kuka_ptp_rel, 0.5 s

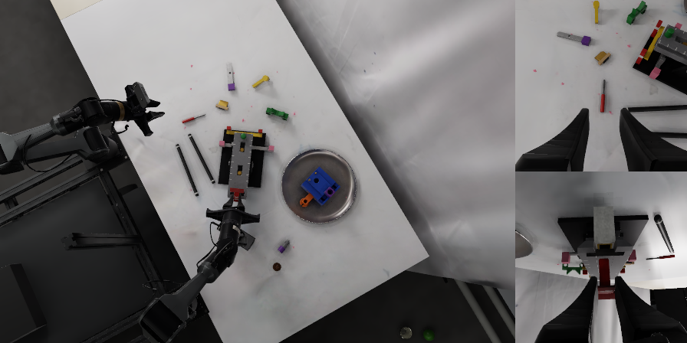R joints 21 90 -41 77 26 79, 309 -84 127, 43 60 -68, -82 57 -1, 16. L joints -1 47 -33 -5 40 5, 230 275 206, 67 -5 -74, -8 -100 0, 29. Camera 310 -223 1442, 8 14 -99, 88 -48 0

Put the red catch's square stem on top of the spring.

R: PTP_REL {A1 -0.05, A2 0.04, A3 0.02, A4 -0.02, A5 0.04, A6 -0.02}
R: GRIP(0.6)
L: GRIP(29.2)
